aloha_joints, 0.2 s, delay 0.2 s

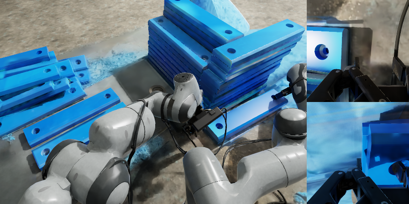R joints 76 -82 -113 -49 -47 112 -64, 269 -1040 34, 40 2 -92, 0 100 2, 52. L joints -56 50 -14 -70 -8 128 -61, 271 -482 88, -20 -25 -95, -5 97 -25, 56. Camera -110 -20 939, 57 -32 -76, -49 -87 0
[-0.985, 0.877, -0.246, -1.227, -0.145, 2.237, -1.058, 0.64, 1.324, -1.438, -1.972, -0.855, -0.825, 1.959, -1.119, 0.60]

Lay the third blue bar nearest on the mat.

[-1.019, 0.978, -0.235, -1.064, -0.128, 2.180, -1.080, 0.63, 1.303, -1.429, -1.970, -0.895, -0.831, 1.977, -1.109, 0.00]
